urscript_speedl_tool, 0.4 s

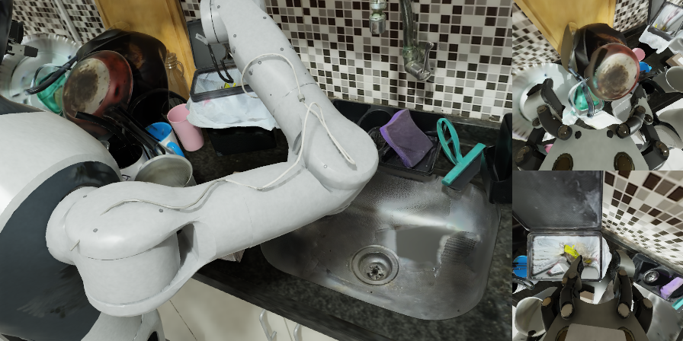R -106 496 881, 0 72 69, 100 1 0, 51. L -626 396 971, 66 58 48, 58 1 -82, 121. Camera 731, -15 68 72, 98 21 0

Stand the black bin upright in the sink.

speedl(in_tool([-0.001, 0.001, 0.000, 0.00, 0.00, 0.00]), a=5) # right
rq_move(149) # right
speedl(in_tool([0.000, 0.000, 0.000, 0.00, 0.00, 0.00]), a=5) # left
rq_move(0) # left
